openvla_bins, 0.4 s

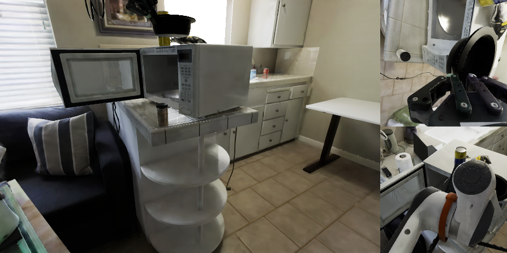R -125 -380 655, 45 57 69, 55 -78 29, 14. Camera 271, -1 -93 -36

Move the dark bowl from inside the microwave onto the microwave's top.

161 122 144 128 134 130 0
